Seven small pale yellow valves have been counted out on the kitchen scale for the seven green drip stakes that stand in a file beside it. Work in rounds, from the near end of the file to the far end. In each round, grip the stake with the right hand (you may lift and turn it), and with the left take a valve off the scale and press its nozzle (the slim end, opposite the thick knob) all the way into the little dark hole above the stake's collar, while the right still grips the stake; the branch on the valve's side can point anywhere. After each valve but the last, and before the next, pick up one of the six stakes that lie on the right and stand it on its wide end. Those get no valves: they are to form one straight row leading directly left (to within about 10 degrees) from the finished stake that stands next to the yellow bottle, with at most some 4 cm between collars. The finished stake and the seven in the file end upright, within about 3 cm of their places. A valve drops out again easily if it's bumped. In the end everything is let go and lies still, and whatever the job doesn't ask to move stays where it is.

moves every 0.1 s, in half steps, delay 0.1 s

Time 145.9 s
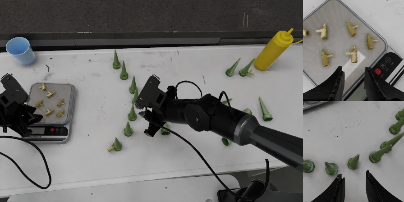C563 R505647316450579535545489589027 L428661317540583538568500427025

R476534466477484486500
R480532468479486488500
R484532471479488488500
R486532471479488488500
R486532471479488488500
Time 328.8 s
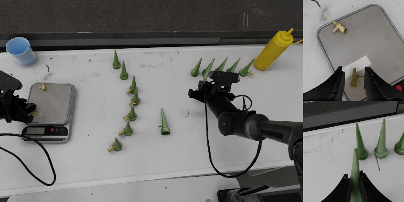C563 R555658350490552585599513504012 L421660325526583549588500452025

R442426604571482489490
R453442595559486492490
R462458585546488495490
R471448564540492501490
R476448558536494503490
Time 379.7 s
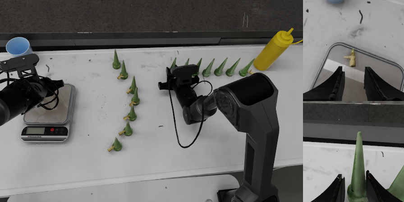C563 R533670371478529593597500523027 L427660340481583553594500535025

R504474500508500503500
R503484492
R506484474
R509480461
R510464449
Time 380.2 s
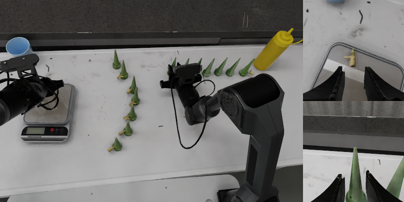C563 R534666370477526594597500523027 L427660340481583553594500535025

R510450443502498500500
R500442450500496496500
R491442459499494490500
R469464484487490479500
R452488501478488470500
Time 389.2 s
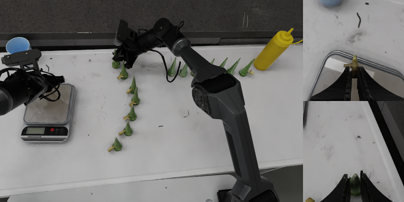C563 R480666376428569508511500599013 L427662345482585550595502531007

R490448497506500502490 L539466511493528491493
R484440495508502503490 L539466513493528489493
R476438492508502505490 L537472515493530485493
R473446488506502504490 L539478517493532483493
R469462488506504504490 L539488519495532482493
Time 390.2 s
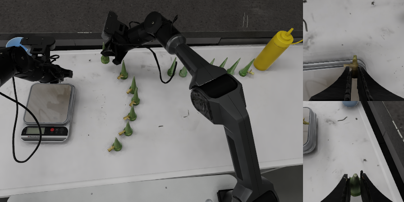C563 R471654372426567512513497599013 L441658349519591537598484488007

R460530495498508502490 L545490521513530465493
R466536498498508500490 L545488519517530463493
R474532500498508500490 L547486519519528461493
R478522502498508502490 L549484518523526460493
R488514505500506502490 L551488520521522461493
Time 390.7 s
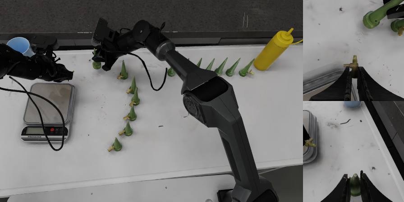C563 R464659369427567513516499599013 L447659352545582536588467465007

R493508508 L551492522521518461493
R495504508 L547504521512514469493
R497502508 L541506521506508476493
R497504508 L535500521503504482493
R495504508 L533492518503504482493
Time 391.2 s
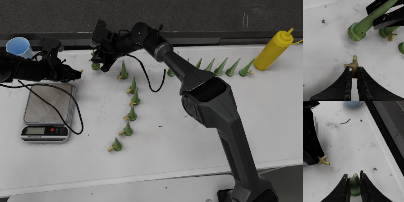C563 R463660369427567513517499599013 L452665356559572536578460452007

R496502506 L531484512503502484493
R498500504 L533482510501502484493
L533480508501502484493
R498496502 L533482510501502484493
R498496502 L533482510501502484493
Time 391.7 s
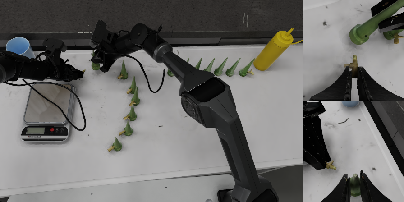C563 R463661370427567514518499598013 L453668359560572535577459451007

R500496500 L533480508501502484493
L532474506501502484493
L530470502503502484493
L528468500503500484493
L528466500503500486493
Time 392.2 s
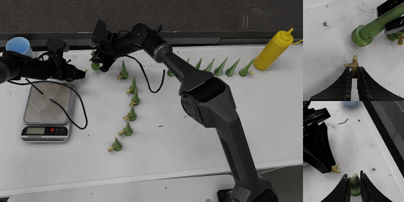C563 R463660370427566514519499598013 L454670360560572535577459451007

L528468498501500486493
L526468498501500486493
L522470500501500486493
L514476499501500490493
L508482501
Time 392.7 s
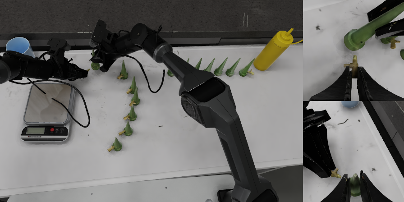C563 R463660370427566514519499598013 L457668360564569534575455451007

L504490500
L502496500
hold
hold
hold
hold
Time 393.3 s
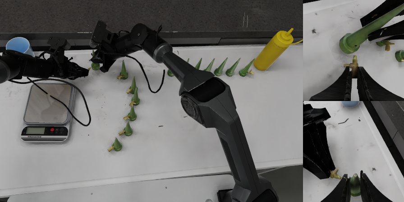C563 R463661370427567514518499598013 L458667360565568535574454451007

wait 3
L504498504
L507496509
L509496513
L511498513
L507504509
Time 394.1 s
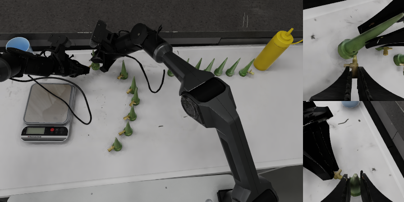C563 R463660370427567514518499598013 L459664362565567536574454451007

L504512502
L500516498
L498516496
L498516498
L498516498
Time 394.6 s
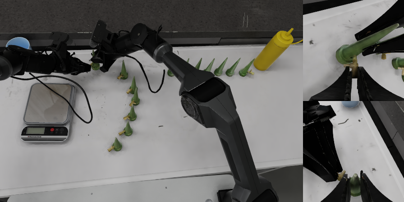C563 R463660370427567514518499598013 L460664363565567536574454450007

L498512498
L498506498
hold
hold
hold
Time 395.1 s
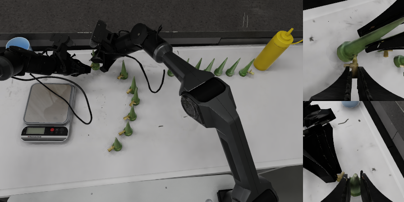C563 R463660370427567514518499598013 L460665363565568535574454451007

L500502500
L502502502
L502502502
L504502504
L502504506
L501506508
L497504508
L495502510
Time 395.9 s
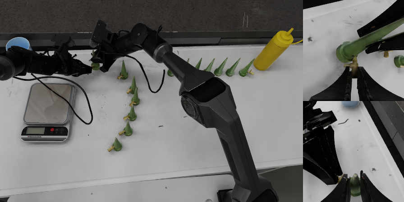C563 R463660370427567514518499598013 L460666363565568534574454450007

L495500508
L495500508
L496500506
L496500504
L496502504
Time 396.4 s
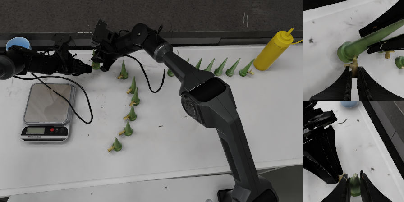C563 R463660370427566515519499598013 L460666364565568534574454450007

L496500504
L496500504
L496502502
L498502502
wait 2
L504500506
L507500511
L505500508
L503500508
L503500508
L502500506
L500500502
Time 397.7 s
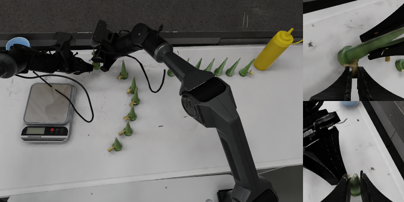C563 R463660370427566515519499598013 L461666365566567534573454450007

hold
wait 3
L498500502502498502514
hold
L498500500502500502519
R500498504 L502498496500502498510
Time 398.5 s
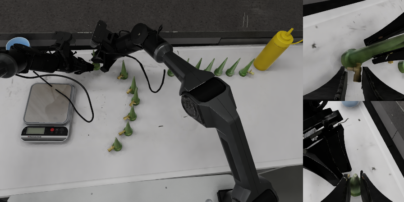C563 R463661369427567514518500598013 L460667366564568536575455451021

R502498506 L504498494498502498505
R503498508 L504498494
R504498506 L504498494
R502498506 L504498494
R502500506 L502498494
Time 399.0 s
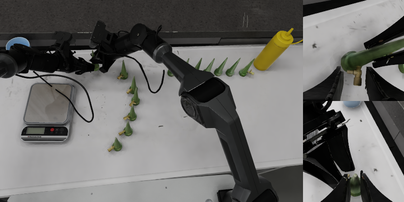C563 R462660369427567514518500598013 L460667366564568536575455451028

R504500506 L498498494
R504502504 L493494491
R504504504 L489488489
R506496504 L481476487
R510490505502500498490 L475468484506498500500
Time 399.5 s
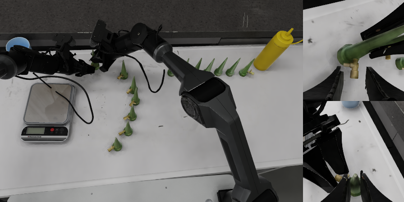C563 R463660370427566514518499598013 L461667364565568534574453451028

R531478510504496498490 L471458482508496503500
R551468516504492496490 L469452480508494503500
R571478521504488494490 L473448484510492501500
R577496522503486492490 L475452486508492501500
R559506514503488492490 L478468492506492502500
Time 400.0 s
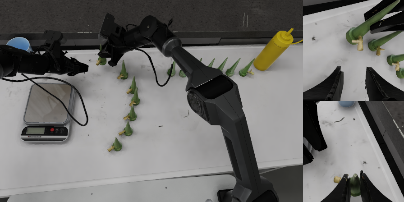C563 R471656373427567513516498599013 L457658360564567538575456451028

R546520507500488494490 L482474497506492502500
R532532502498488494490 L484480497504492500500
R520532497496490496490 L484488501504494500500
R512540495494494496490 L484494505502494502500
R507542492494494498490 L487498509
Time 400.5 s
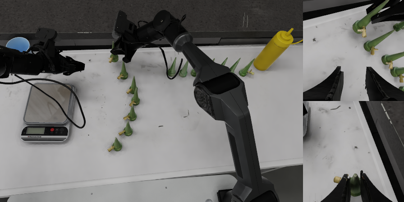C563 R479658377428568511512497599013 L455652357563565541576457451028

R503540492496494498490 L489500509
R501538492496496498490 L489502509
R501536492494496498490 L489502509
R501538492494498500490 L489502507
R501538492494498500490 L492502505
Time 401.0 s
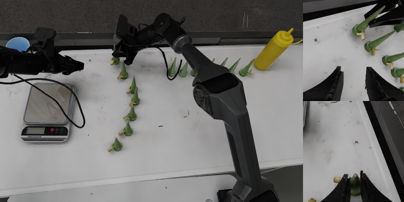C563 R480662377429569510511497599013 L455652358563566542577457452028

R500534494 L496500504
R500534494
R501532492494498500490
R501528492494498500490
R501524492
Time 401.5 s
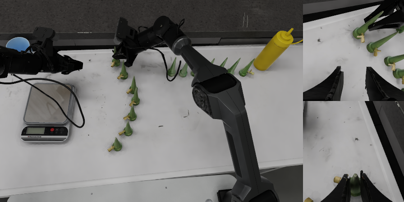C563 R480664377429569509510497599013 L454652358562566543578458453028

R501520490
R499518490
R499518490
R501516492
R500514494
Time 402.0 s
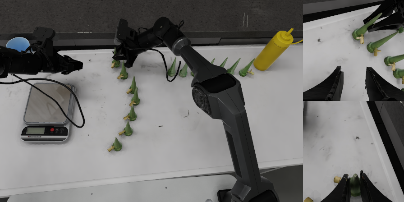C563 R480666377429569509510498599013 L454652358562566543578458453028

R500508496
R500504496
hold
hold
hold
